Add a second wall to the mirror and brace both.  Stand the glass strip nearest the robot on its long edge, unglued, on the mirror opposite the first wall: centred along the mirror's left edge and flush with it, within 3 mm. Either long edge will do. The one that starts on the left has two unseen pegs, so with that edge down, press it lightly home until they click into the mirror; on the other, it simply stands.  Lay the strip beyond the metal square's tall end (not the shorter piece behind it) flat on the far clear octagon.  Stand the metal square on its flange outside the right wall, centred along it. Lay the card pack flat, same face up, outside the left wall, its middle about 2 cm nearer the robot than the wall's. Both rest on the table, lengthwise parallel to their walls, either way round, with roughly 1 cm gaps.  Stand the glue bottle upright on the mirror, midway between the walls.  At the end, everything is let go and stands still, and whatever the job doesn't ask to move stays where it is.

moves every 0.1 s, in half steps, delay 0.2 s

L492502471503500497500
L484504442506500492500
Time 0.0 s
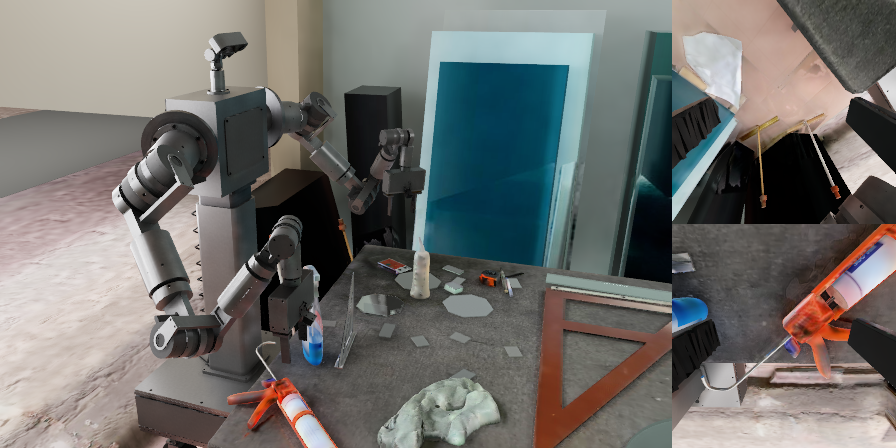C521 R478699561502600500467501405096e426683551 L563700814496600503410498456096e533686846

L472506410509502488500
L464508386512506485500e502496427
L458508381507508485500e500494430
L455508385505510483500
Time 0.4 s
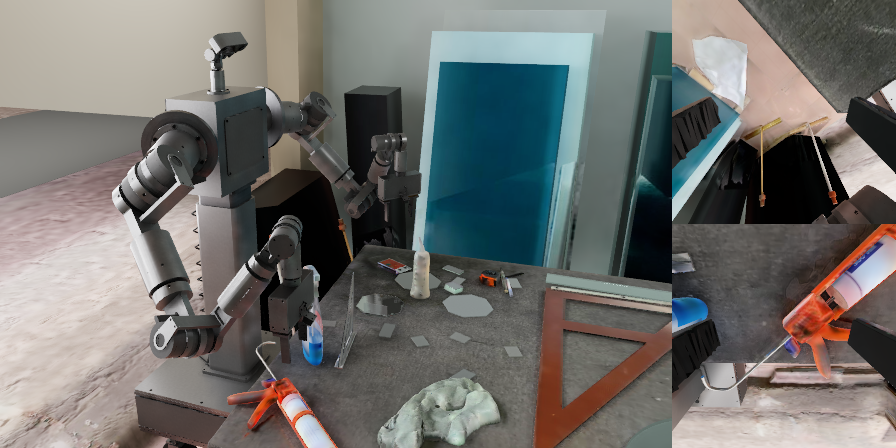C521 R478699561502600500467501405096e426683551 L558702796505599509410509457096e532686834

L452508383502512487500
L450508384500512487500
L448506383498512488500
L445506386497514491500
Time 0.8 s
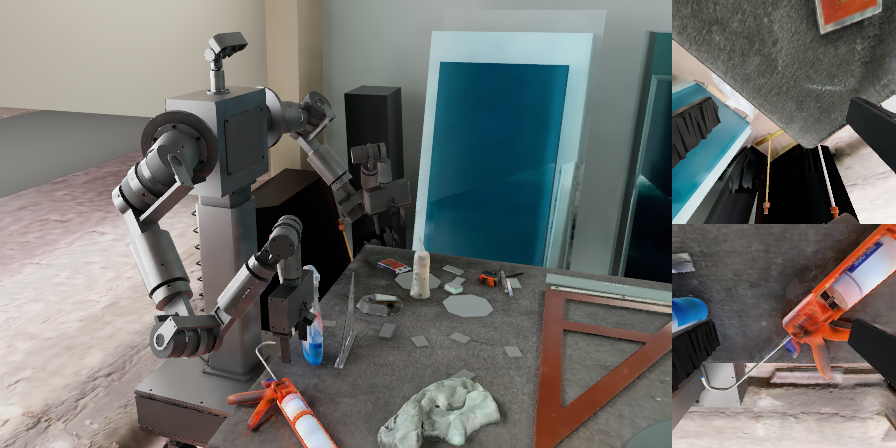C521 R478699561502600500467501405096e426683551 L548704771517598510409520465096e529686817

L442508385495516491500
L443508387492516494500
L441508387490516497500
L441508389489518498500
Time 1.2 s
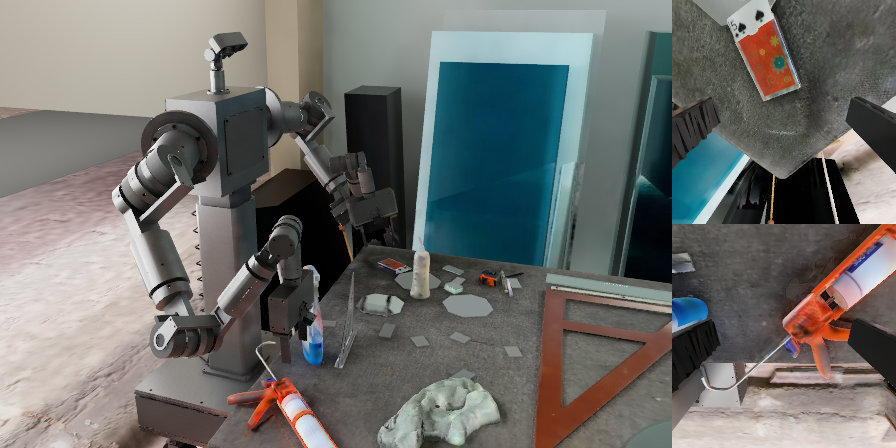C521 R478699561502600500467501405096e426683551 L536706746524597504406524474096e523684802

L441508387485518499500
L440508392485518501500
L440508390482518502500
L440508390480518503500
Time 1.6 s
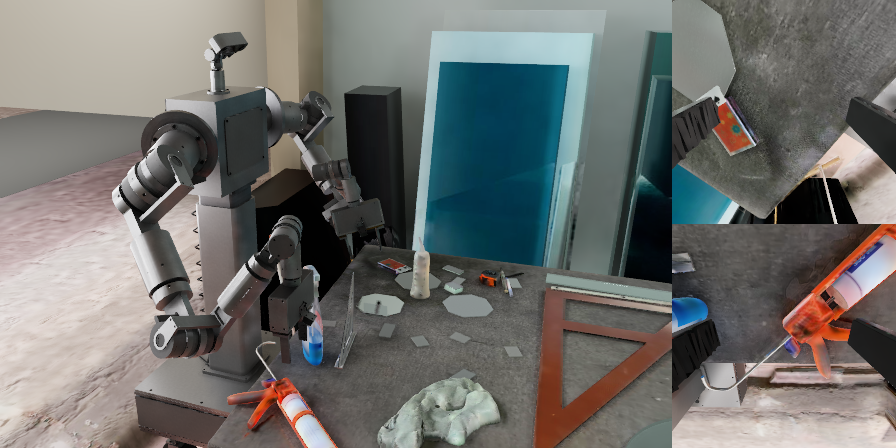C521 R478699561502600500467501405096e426683551 L523708721524597490404522484096e517682791

L440510390479518505494
L441510387476518509494
L441512389474518511500
L444512390474516511500
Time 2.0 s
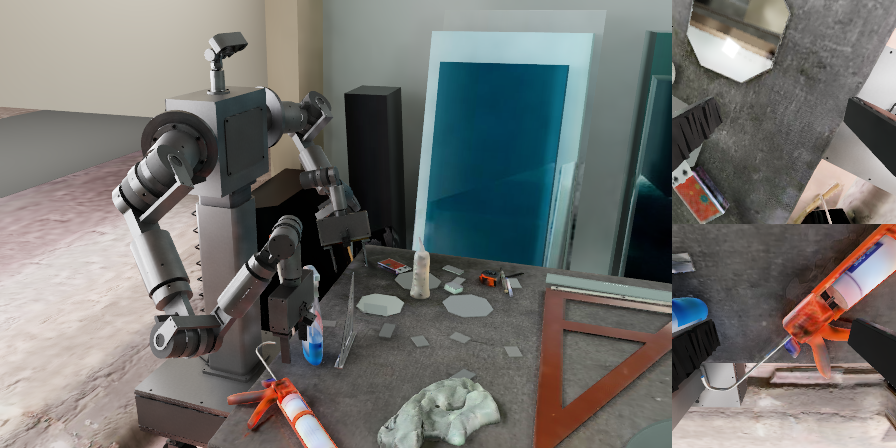C521 R478699561502600500467501405096e426683551 L510710695517594470401516494091e511681784

L445514388472514510500
L448516389472514512500
L452522390475512513500e491490482
L459526391477510512500e493482475
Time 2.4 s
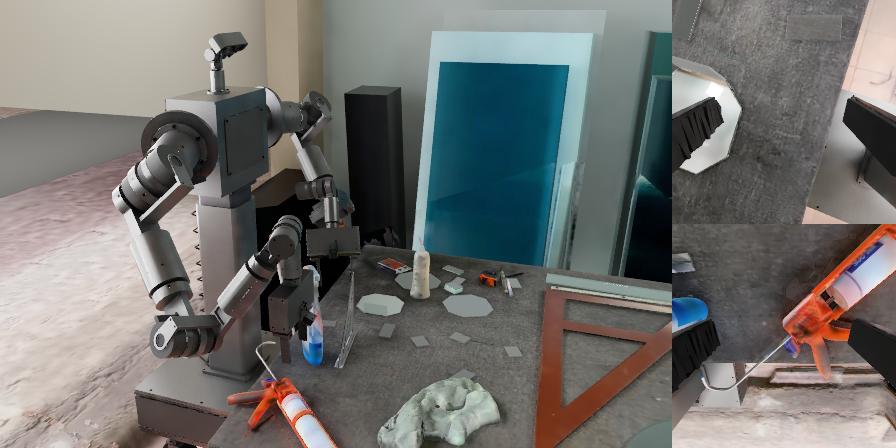C521 R478699561502600500467501405096e426683551 L498713670504586448400507504091e506681781

L476526421486508507500
L484524450495504504500
L493512475
L498502494
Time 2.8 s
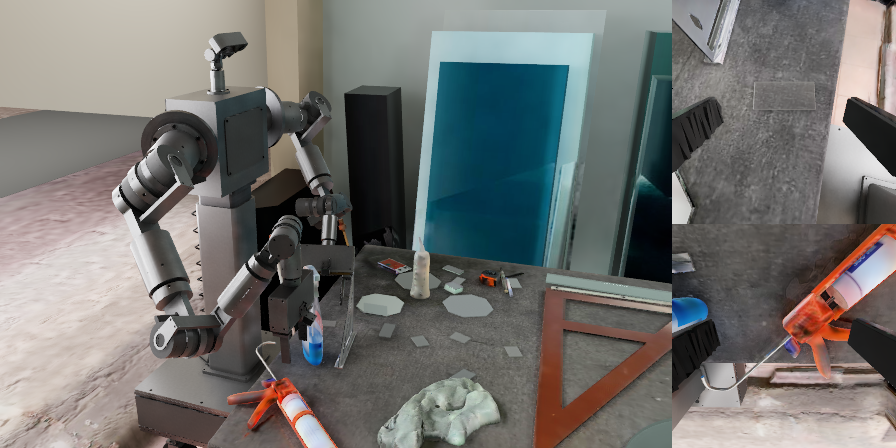C521 R478699561502600500467501405096e426683551 L492719652496579439400501509091e504679777

hold
hold
L499514492500500500495
L499530485497500499495
L499532485
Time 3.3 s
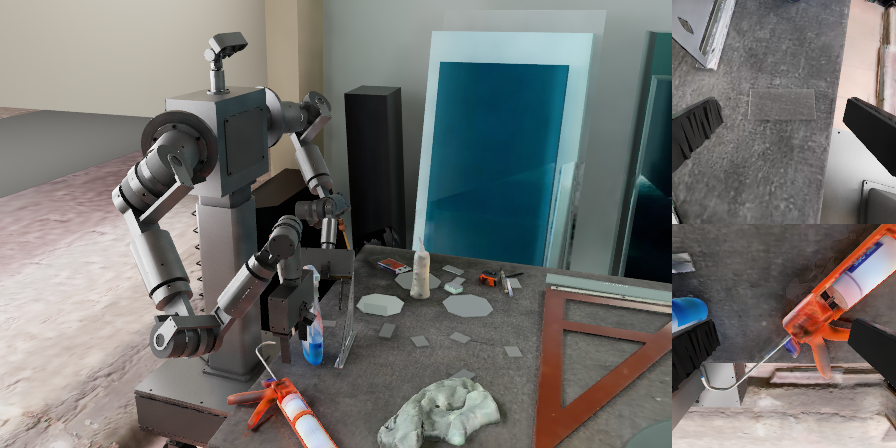C521 R478699561502600500467501405096e426683551 L492720651496579439400501509088e503678775

L498530488e508490493
L497522491e514486493
L504518492
L501512496
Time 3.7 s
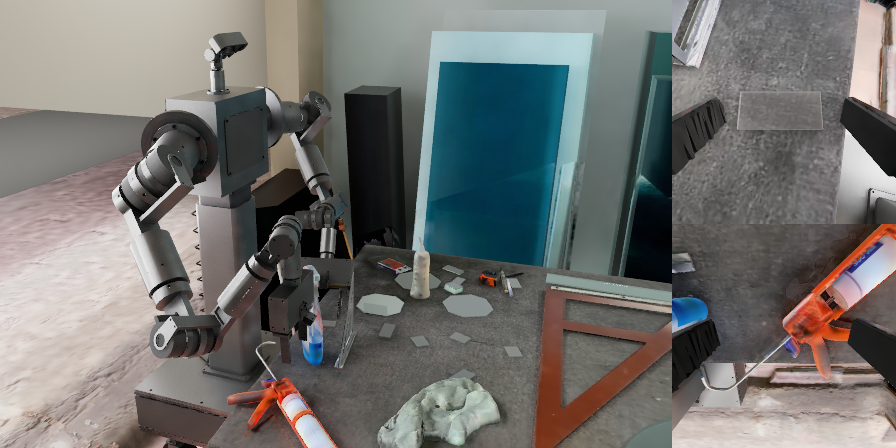C521 R478699561502600500467501405096e426683551 L492726648496578438400502509087e503677774

L499508496
L499504498
Le509492497
Le509492497
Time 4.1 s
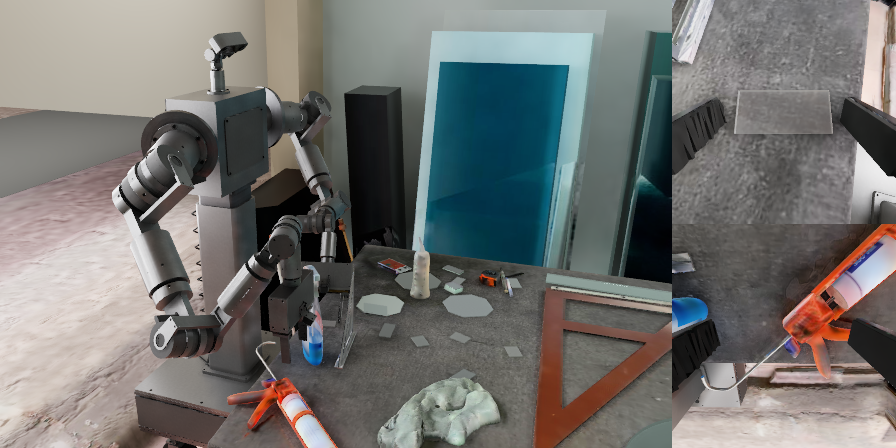C521 R478699561502600500467501405096e426683551 L492728647496578438400502509087e503676774

hold
hold
hold
L499500498500502500495
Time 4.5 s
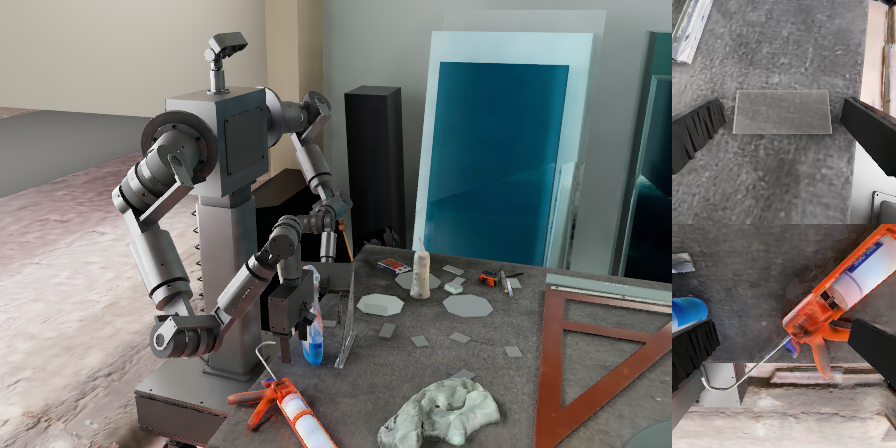C521 R478699561502600500467501405096e426683551 L492728647496579438400502509087e504676774

L499500498500500500495
L500500500500500500491
L498500501501500502491
L500500500500500500491
L500500500500500500491
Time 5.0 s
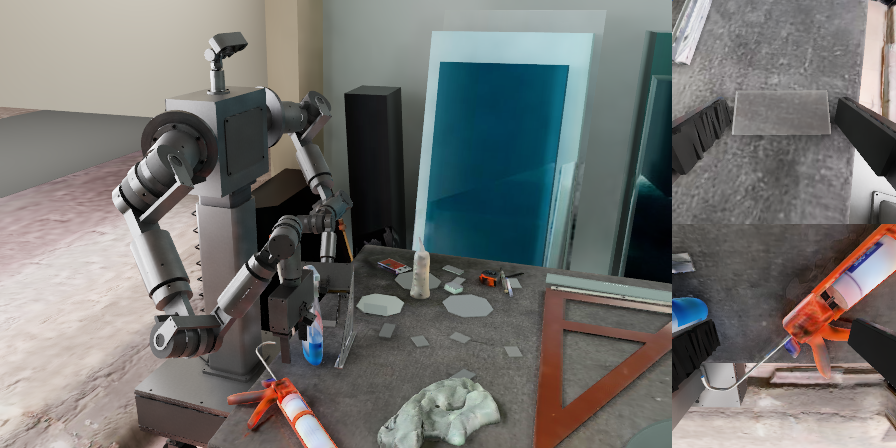C521 R478699561502600500467501405096e426683551 L492728647495579438400501509076e504676774

L500500500500500500491
L500500500500500500495
L500500500500500500495
L500500500500500500495
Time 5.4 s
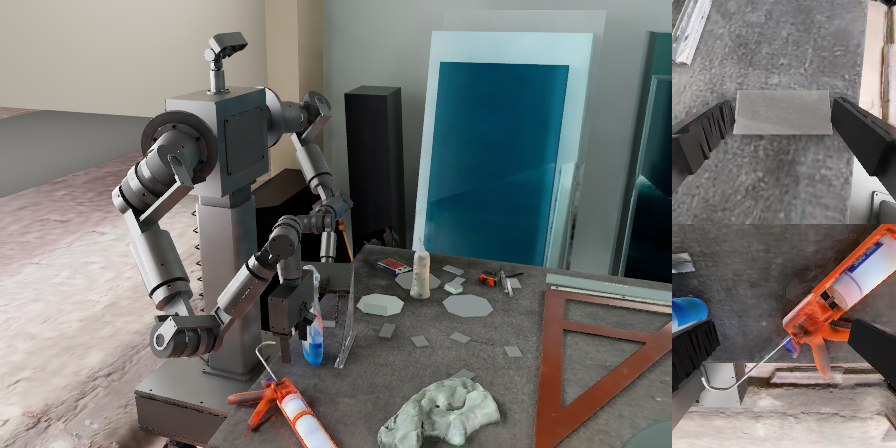C521 R478699561502600500467501405096e426683551 L492728647496579438400501509072e504676774

L500500500500500500505
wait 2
L503484497500492506500
L507466495501484515500
L515466495501464532500
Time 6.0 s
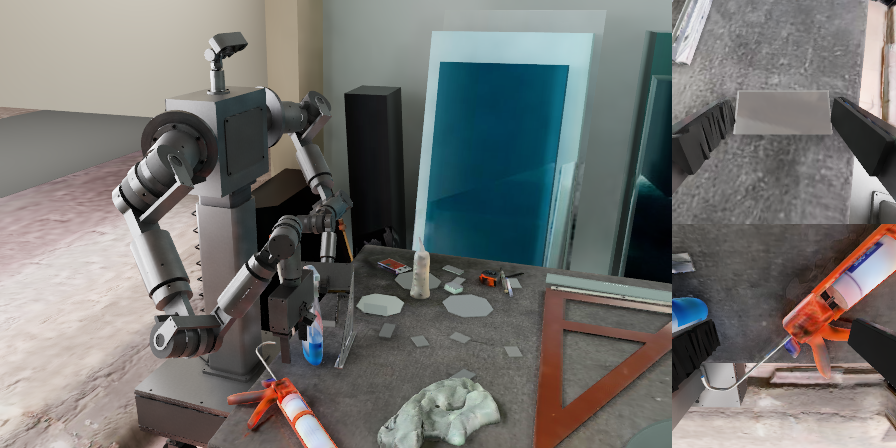C521 R478699561502600500467501405096e426683551 L492727647496579438400499506072e504676774

L522472496500444549500
L524478506502440552500e502512512
L524480513502442552500e506514517
L528484520502442552500
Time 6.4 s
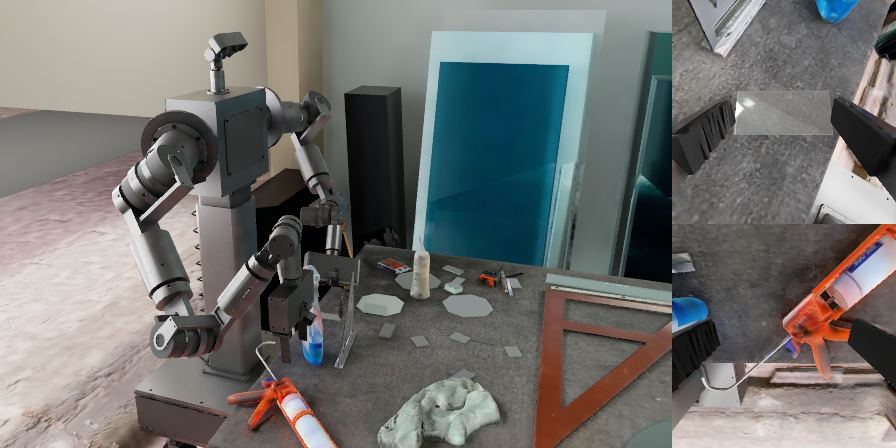C521 R478699561502600500467501405096e426683551 L496720647493577437410468470072e503677774

L525486523502442554500
L525488529503442556500
L527490533503444556500e498526530
L528490537503444556500e504524535
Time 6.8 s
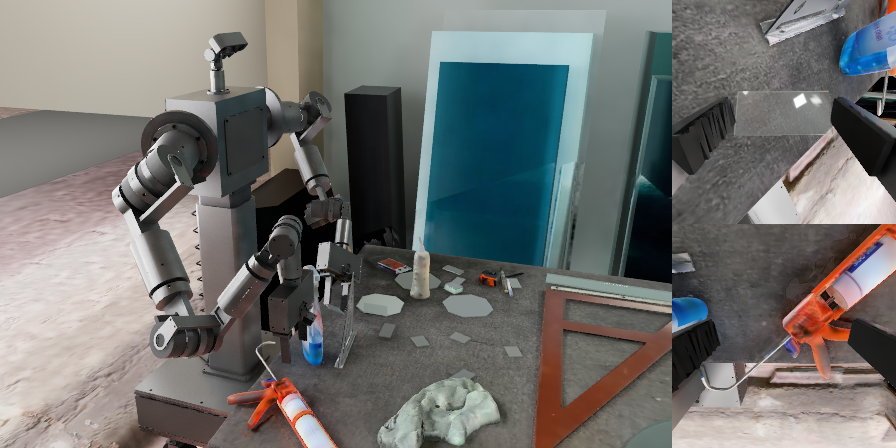C521 R478699561502600500467501405096e426683551 L502717651490575435454439436072e501682779

L534492543506444557500
L535492545506446557500
L534492547506446557500
L538494554506446559500
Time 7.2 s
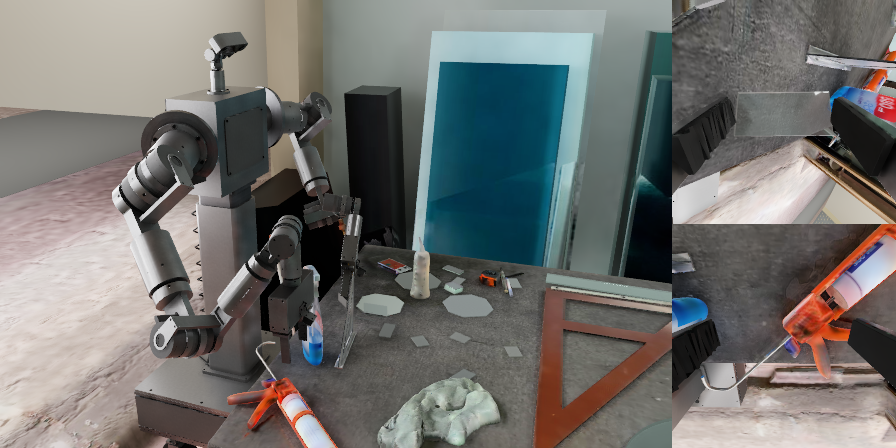C521 R478699561502600500467501405096e426683551 L509714660486572432514434426072e499688786

L542496557506448559500e496524537
L547498562507448561500e505520538
L553498566509448561500
L562500572509452561500
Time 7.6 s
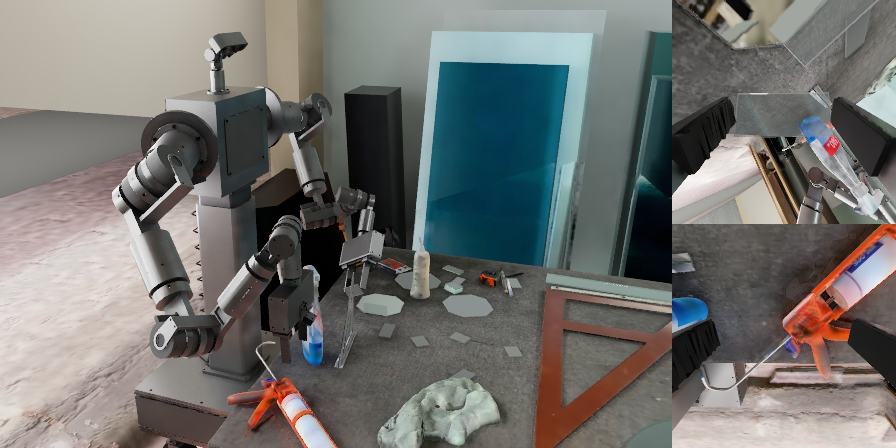C521 R478699561502600500467501405096e426683551 L518713673482568430569458441072e497693793

L572504578507454561500
L581512573505468543500
L583518566501486525500
L560520542498494511500
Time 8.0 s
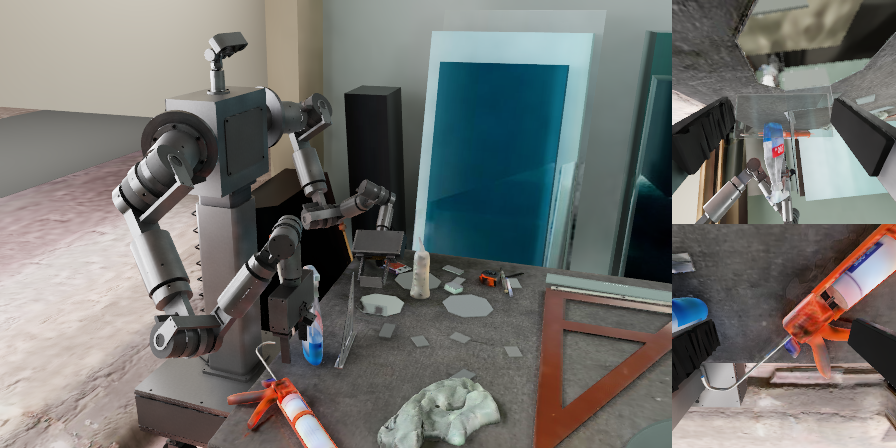C521 R478699561502600500467501405096e426683551 L533714688477564427594496466072e498696799

L536522517
L515516507
L504504501
hold
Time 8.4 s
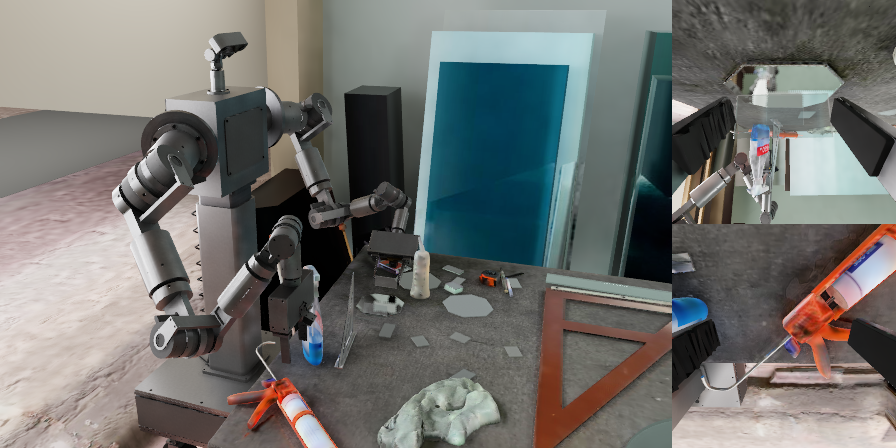C521 R478699561502600500467501405096e426683551 L542718694475562425595500469072e503696803

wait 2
L499512498502502499500
L499526496503504497500
L499524496
L497520497
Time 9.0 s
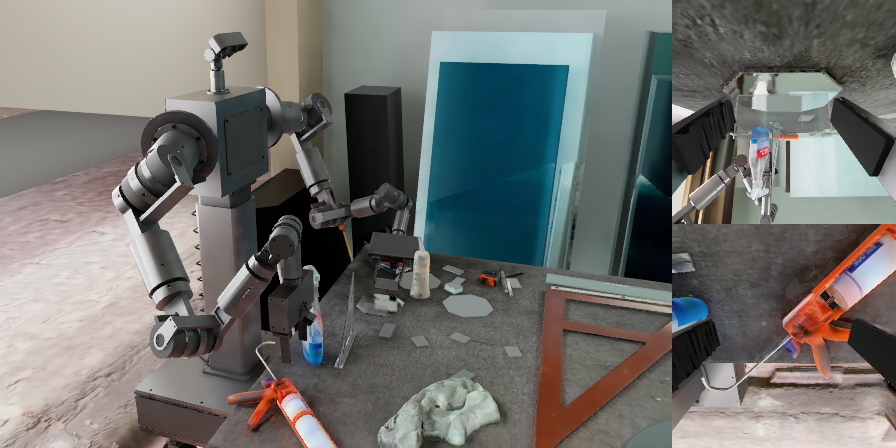C521 R478699561502600500467501405096e426683551 L542721694475563426595500468072e503696803

L497514499
L499510498
L499504498
hold
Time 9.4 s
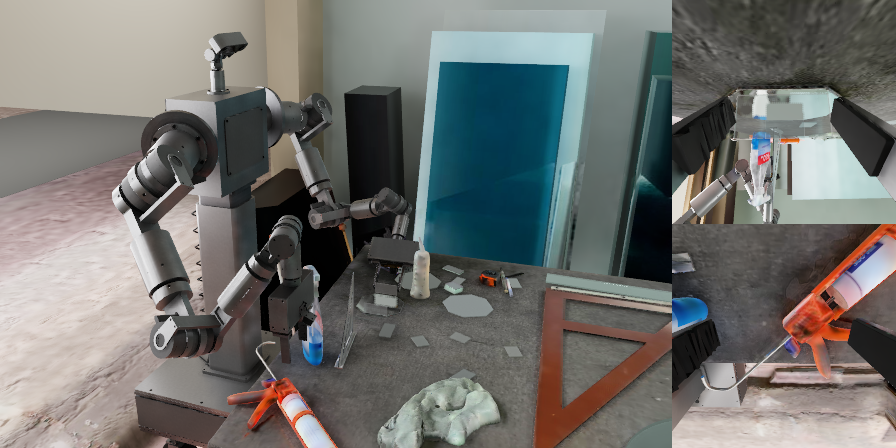C521 R478699561502600500467501405096e426683551 L542724693475563427595499467072e503696803

hold
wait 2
L500500500500498500516
L500500500500498500516
L500500500500500500505
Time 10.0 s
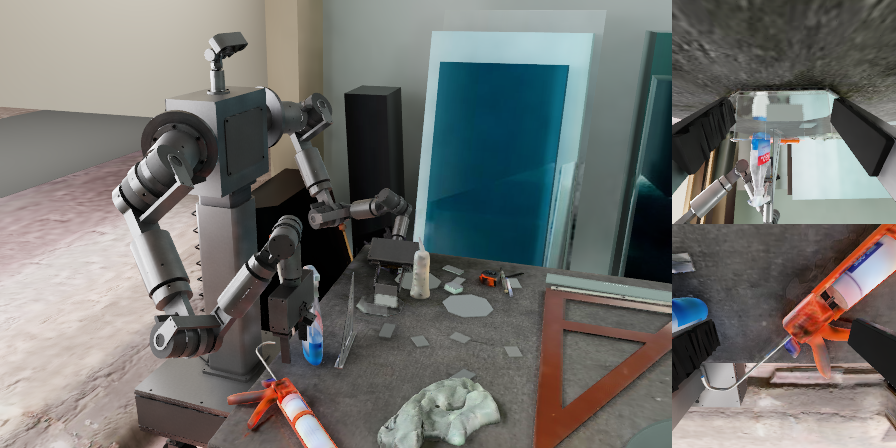C521 R478699561502600500467501405096e426683551 L542724693476563426595499468082e503696803

hold
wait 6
L505480515
L508458529
L511456549503516484500
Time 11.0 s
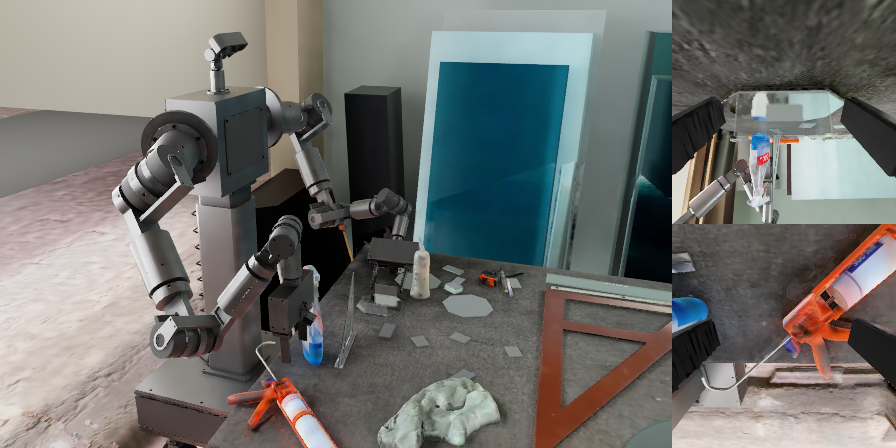C521 R478699561502600500467501405096e426683551 L542722694475563427595499468088e504696804

L511462566505534466500
L510474569510546456500
L506486570514556450500
L507490568514560450500
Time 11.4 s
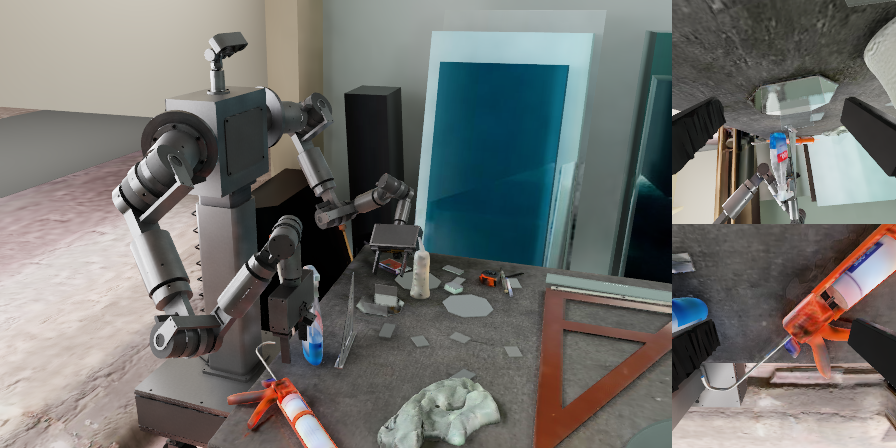C521 R478699561502600500467501405096e426683551 L543714707474572436582482446088e512694809

L508490563514560455500
L506490564513564459500
L507492561513566459500
L507494557514566461500e537474504
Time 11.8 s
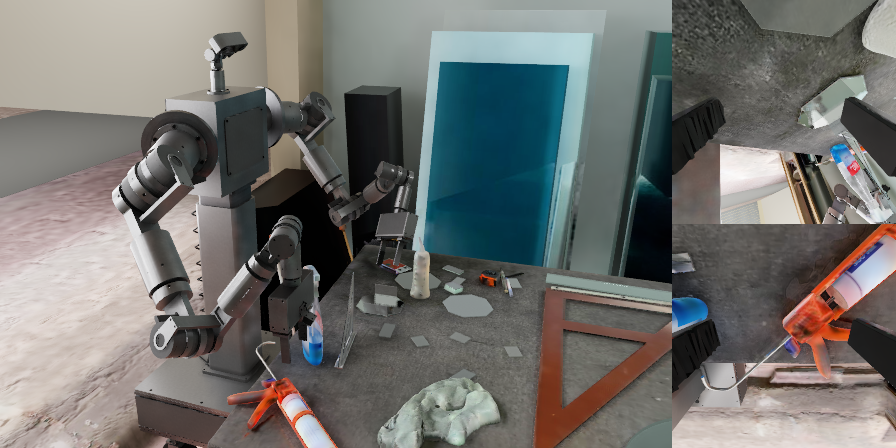C521 R478699561502600500467501405096e426683551 L544713722475587457537467413088e524689813

L506494557515566465500e533474503
L504492558516568467500
L506494559516570469500
L506496559518570472500
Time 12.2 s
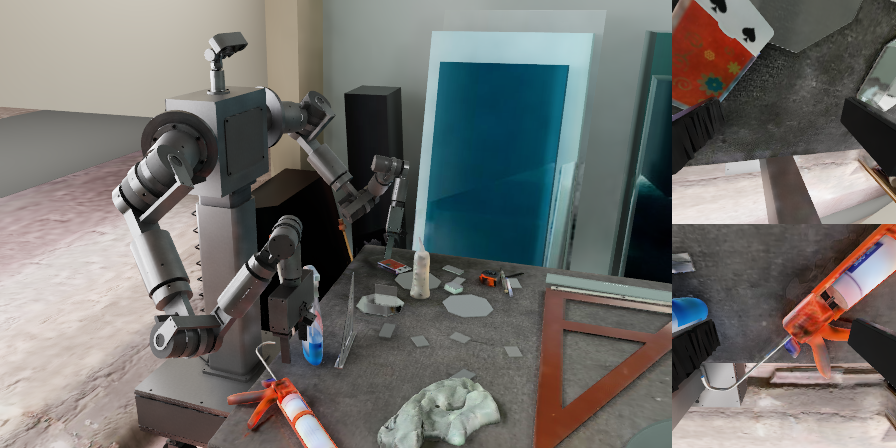C521 R478699561502600500467501405096e426683551 L544712736484596478479475405088e533682816

L507498561520570474500
L505504549518558479500
L505510543514546485500
L502506523508524493500
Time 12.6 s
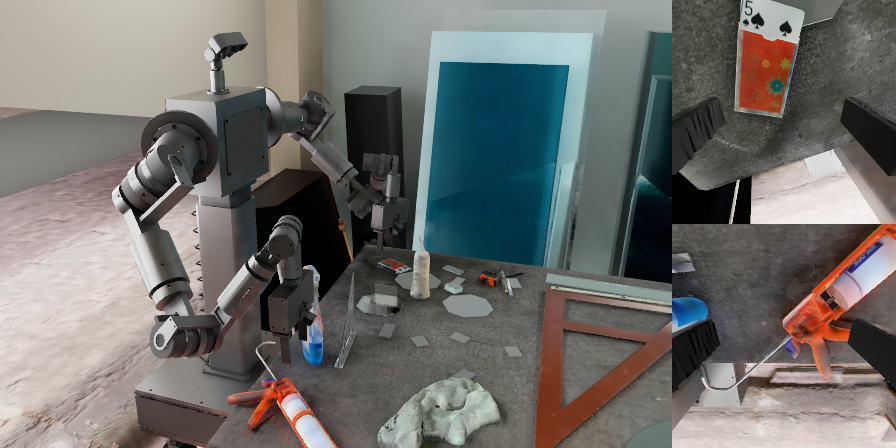C521 R478699561502600500467501405096e426683551 L545712749498600497431496427088e539678818

L499500504e495504498
Le492506496
hold
hold
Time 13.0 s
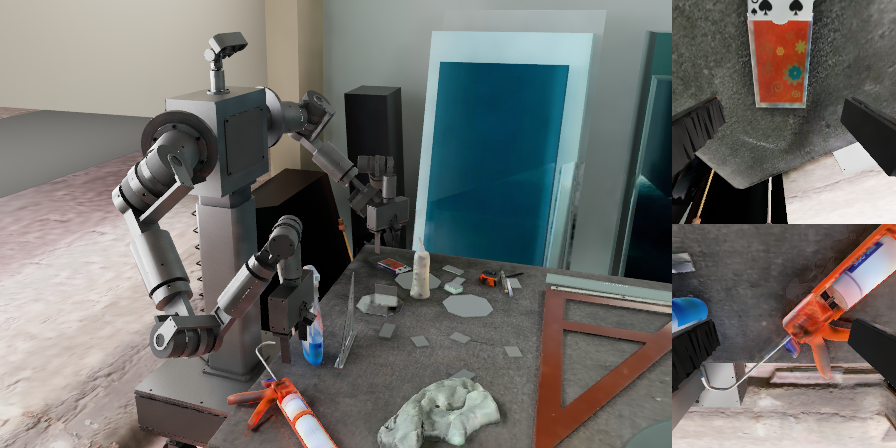C521 R478699561502600500467501405096e426683551 L546713752501600501424501435088e540677819

hold
L503520501500500500493
L503538503499502498493
L502548506500502500491
